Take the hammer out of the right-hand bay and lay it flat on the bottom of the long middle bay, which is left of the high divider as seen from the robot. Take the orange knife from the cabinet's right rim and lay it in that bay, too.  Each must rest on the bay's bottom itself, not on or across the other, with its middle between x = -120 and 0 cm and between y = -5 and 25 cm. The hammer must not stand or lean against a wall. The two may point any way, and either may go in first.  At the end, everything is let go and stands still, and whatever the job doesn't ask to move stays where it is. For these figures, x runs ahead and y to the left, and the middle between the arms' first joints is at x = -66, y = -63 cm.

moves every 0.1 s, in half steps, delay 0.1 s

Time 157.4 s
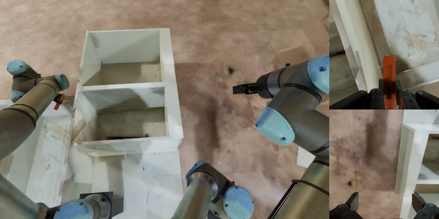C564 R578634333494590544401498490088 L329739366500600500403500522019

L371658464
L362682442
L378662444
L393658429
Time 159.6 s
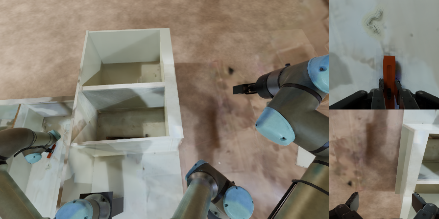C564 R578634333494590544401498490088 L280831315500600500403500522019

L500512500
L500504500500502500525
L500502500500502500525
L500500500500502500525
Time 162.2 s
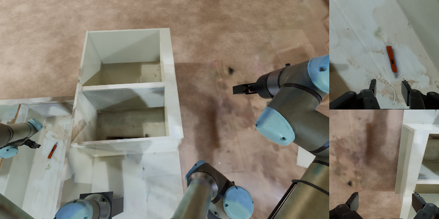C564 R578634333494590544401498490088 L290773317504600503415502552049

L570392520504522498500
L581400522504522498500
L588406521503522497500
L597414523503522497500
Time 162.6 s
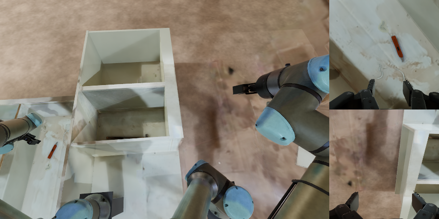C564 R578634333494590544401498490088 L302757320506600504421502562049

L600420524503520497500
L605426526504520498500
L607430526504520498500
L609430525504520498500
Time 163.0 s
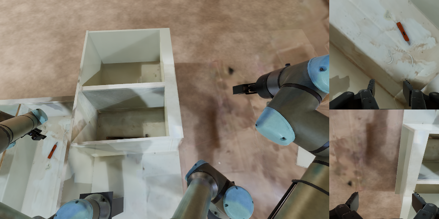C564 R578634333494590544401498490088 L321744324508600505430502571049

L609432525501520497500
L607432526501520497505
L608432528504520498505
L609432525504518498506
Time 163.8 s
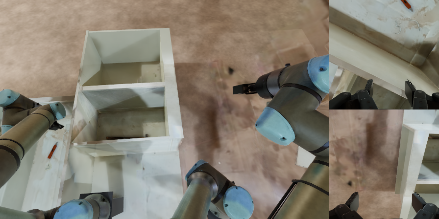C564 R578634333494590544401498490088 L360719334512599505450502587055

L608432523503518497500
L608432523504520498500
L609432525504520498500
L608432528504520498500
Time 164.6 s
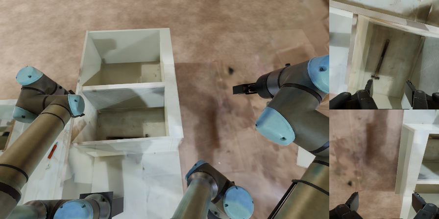C564 R578634333494590544401498490088 L400694343517599504474500596055

L532480508
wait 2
L502504504
L508518514498502496500
L517542530497506493500
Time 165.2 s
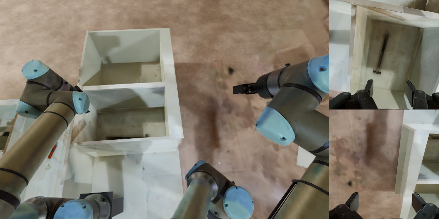C564 R578634333494590544401498490088 L403694344517598504475500597055

L528568545495512489500
L534592557494514485500
L540616563493516483500
L546640565491518480500
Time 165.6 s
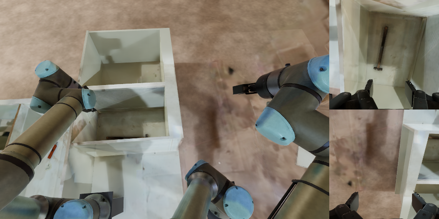C564 R578634333494590544401498490088 L410713355527596498485507599055

L550662559492520477500
L553678551493522475500
L552692539495520474500
L552704525494520472500
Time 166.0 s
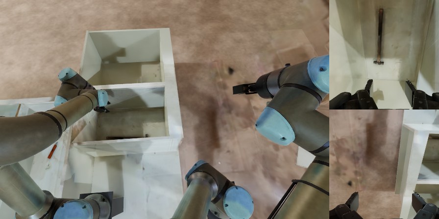C564 R578634333494590544401498490088 L419745364541591490499512599055

L551712508494518472500
L550710489494518472500
L546706471497516473500
L543694458497514473500
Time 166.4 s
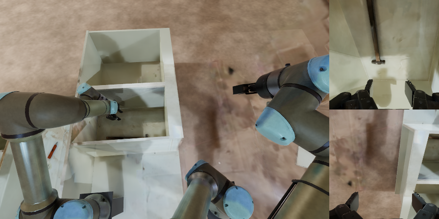C564 R578634333494590544401498490088 L428783362554582482513513598055

L537680445498512475500
L533660440499510477500
L526638439500508480500
L522610445501506482500
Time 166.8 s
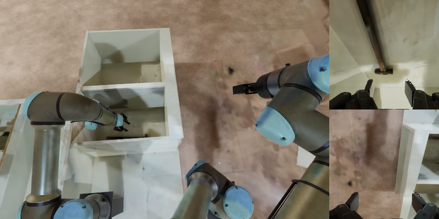C564 R578634333494590544401498490088 L434811352564573478521512597055

L515582454501504487500
L509548470500502491500
L503522486
L501504497
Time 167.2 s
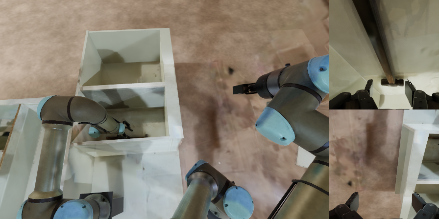C564 R578634333494590544401498490088 L436820347567570477522510597055

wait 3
L502510495
L507522491
L507522491
L509522490502498499494
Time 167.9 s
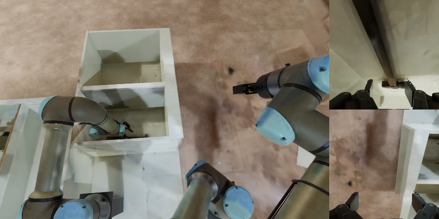C564 R578634333494590544401498490088 L436823345568570477522510597055

L509522490503498501494
L508522488502498499494
L507522491
L506526489500498500500
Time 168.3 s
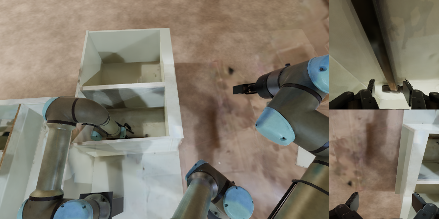C564 R578634333494590544401498490088 L438827344568570479521509597049

L504522494
L504520494
L502520495
L501526497500500500494
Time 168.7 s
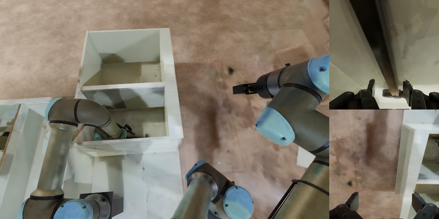C564 R578634333494590544401498490088 L438830343568571479520509597049

L501524497500500500494
L500518500500500500494
L501510497
L500506500500500500460
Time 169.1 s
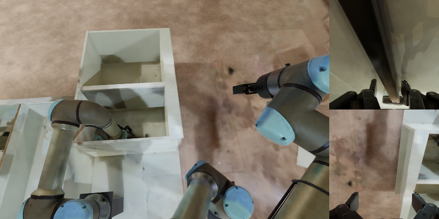C564 R578634333494590544401498490088 L438833343568571480520509598044

L501502497500500500460
L500502500500500500460
L501500497500500500473
L499500498500500500476
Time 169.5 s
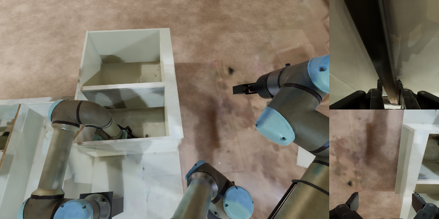C564 R578634333494590544401498490088 L438833343568571480520509598024

L499500498500500500476
L500502500500500500476
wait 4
L499478503
L501456506
L498428512
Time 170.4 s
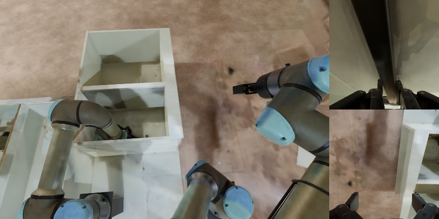C564 R578634333494590544401498490088 L438829343568570479520509597020

L499418518500500500480
L498396520500500500480
L498382525500500500480
L498370525
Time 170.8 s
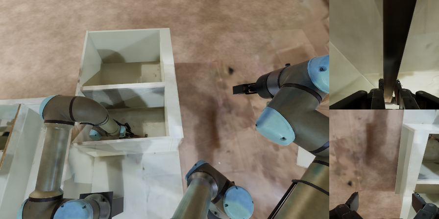C564 R578634333494590544401498490088 L438813346568570479520509597020

L498370525
L495368519502494499490
L495368518503490501490
L496368511503480501490
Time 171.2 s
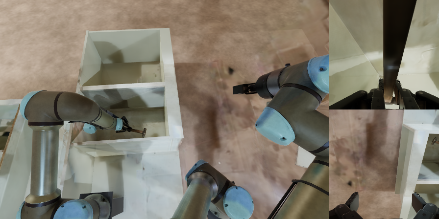C564 R578634333494590544401498490088 L437790349568570481518509598020

L497368508503474501490
L494368502502468499490
L492366501503470501490
L486368497504470500490
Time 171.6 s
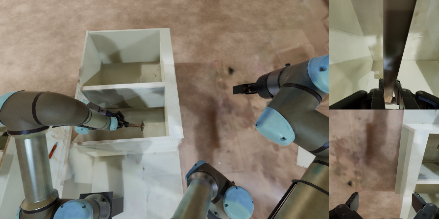C564 R578634333494590544401498490088 L436764350570571495498508600020

L480368493504468500490
L467374488504466500490
L461374484503466501490
L447382479503466501490
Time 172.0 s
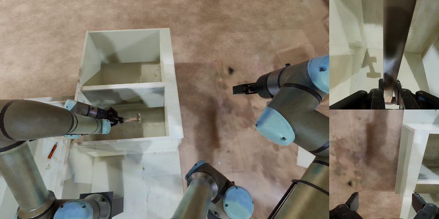C564 R578634333494590544401498490088 L432744348569572510480506598020

L443384474503466501490
L430394469503466501490
L424398465503468501490
L415410460503468501490
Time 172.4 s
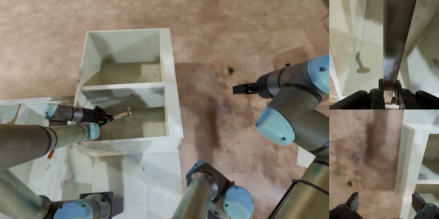C564 R578634333494590544401498490088 L418722341564572526458505591020

L412416457504468500490
L404424454503468501490
L401428451503470501490
L401430451503470501490
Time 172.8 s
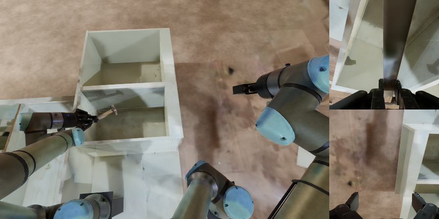C564 R578634333494590544401498490088 L403710334558572538443503582020

L401432451503470501490
L401432451503470501490
L398432450503470501490
L399430452505470502490
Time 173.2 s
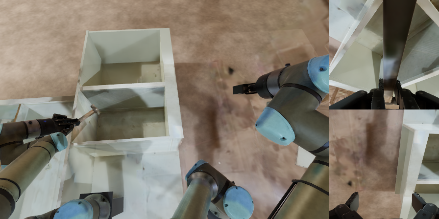C564 R578634333494590544401498490088 L385699325550572549428502570020

L399428452503470501490
L401428451503470501490
L399428452503470501490
L437454471503482503490
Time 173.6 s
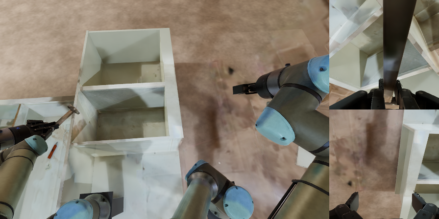C564 R578634333494590544401498490088 L367686316539571558416501555020

L471478489503492501490
hold
hold
hold
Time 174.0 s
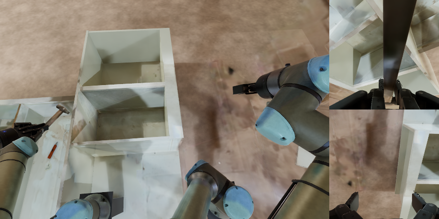C564 R578634333494590544401498490088 L363684315537571560415500552020

hold
L496502502
L485510505
L465526511
L446542517499500503490
L427562518
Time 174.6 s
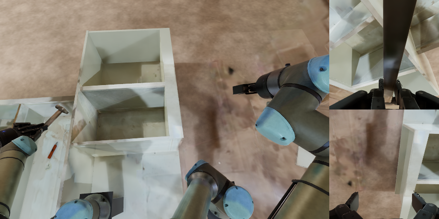C564 R578634333494590544401498490088 L357689317536571560414500552020

L414580518497500503490
L399600513
L394620507496500502490
L387642496
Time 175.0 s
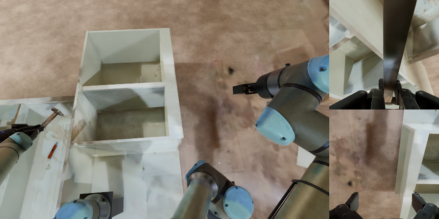C564 R578634333494590544401498490088 L339708319535573559414500552020

L387662486
L388678472
L397694459
L410706443
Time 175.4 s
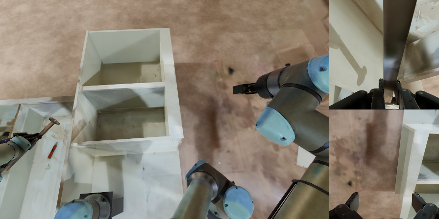C564 R578634333494590544401498490088 L321736315535573559414500552020

L429716431
L445718419
L465716413
L482708408501502497490
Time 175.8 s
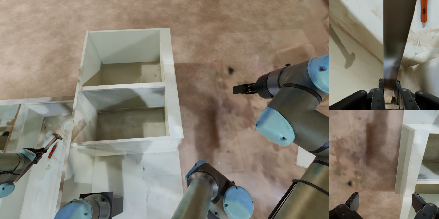C564 R578634333494590544401498490088 L310780299536573559414500552020

L502698408
L516684410
L528662418502498499490
L532638427
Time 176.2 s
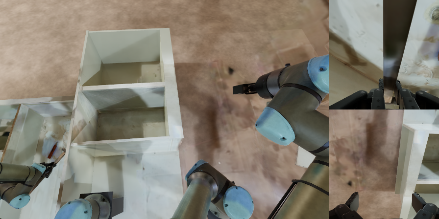C564 R578634333494590544401498490088 L312813283536572559415500552020

L534610442504500498490
L529582457
L519550474
L510522487
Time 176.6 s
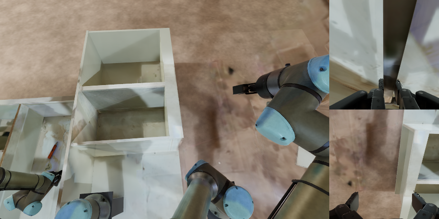C564 R578634333494590544401498490088 L317826276537571560415500552020

L501506497
hold
hold
hold
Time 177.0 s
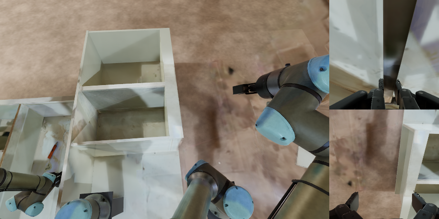C564 R578634333494590544401498490088 L317827275537571560415500552020

hold
L502510499
L502518499
L500522500
L500518500
L500514500
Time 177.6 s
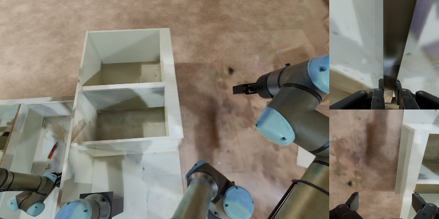C564 R578634333494590544401498490088 L317830275537571560415500552020

L500510500
L498506501500500500525
L500502500500500500525
L500500500500500500525
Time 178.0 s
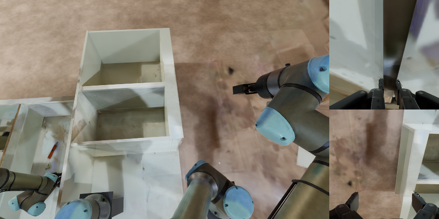C564 R578634333494590544401498490088 L317831275537571560415500552028

L500500500500500500516
L500500500500500500505
hold
hold
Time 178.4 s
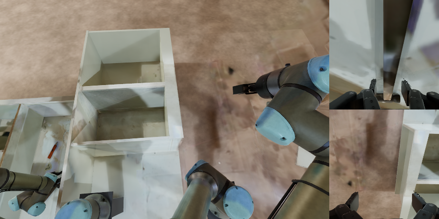C564 R578634333494590544401498490088 L317831275537571560415500552045

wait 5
L500476500
L500452500
L500416500
L496400502
L496382502501500502507
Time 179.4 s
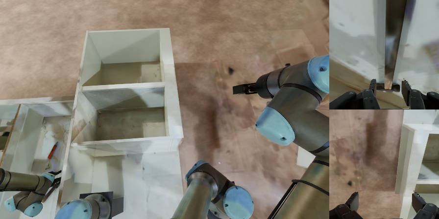C564 R578634333494590544401498490088 L318817275537571560415501552045

L496376502501500502507
L498372501500500500510
L498372501
L496372502500500500507
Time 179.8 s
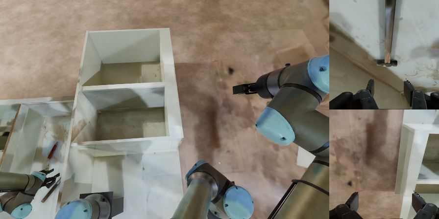C564 R578634333494590544401498490088 L317797275537571560415501552055

L498374501
L496420502
L498464501
hold
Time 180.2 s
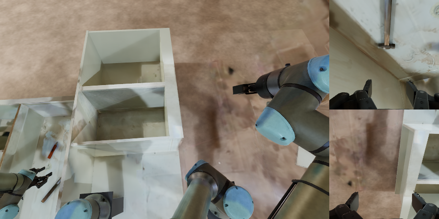C564 R578634333494590544401498490088 L317781276537571560415500552059

hold
hold
hold
hold
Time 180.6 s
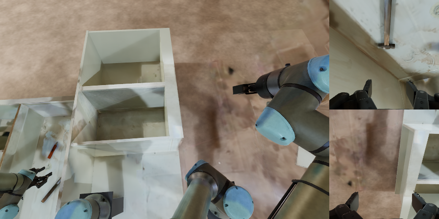C564 R578634333494590544401498490088 L317781276537571560415500552059

hold
hold
hold
hold
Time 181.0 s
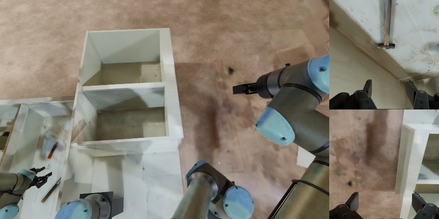C564 R578634333494590544401498490088 L317781276537571560415500552059

hold
hold
hold
hold
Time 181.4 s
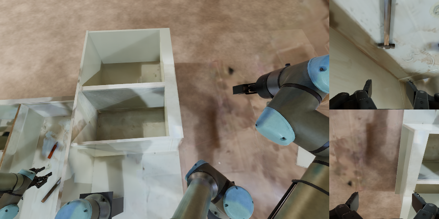C564 R578634333494590544401498490088 L317781276537571560415500552059

done
